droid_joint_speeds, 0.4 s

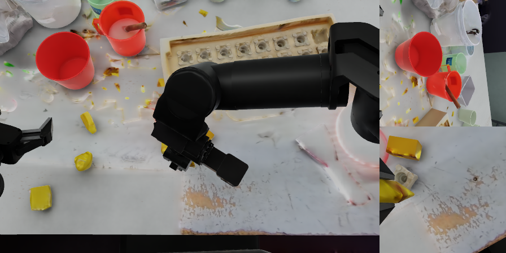R joints -87 -14 107 -97 40 -57 55, 288 9 104, 1 0 -100, -85 52 -1, 30. L joints 25 19 30 -152 15 69 -29, 363 334 207, 80 -19 -57, -25 -97 -4, 107. Camera 155 -5 857, 26 1 -97, 0 -100 -1

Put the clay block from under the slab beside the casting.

[0.15, 0.23, -0.01, 0.29, 0.00, 0.06, 0.03, 0.78, 0.00, 0.00, 0.00, 0.00, 0.00, 0.00, 0.00, 0.00]
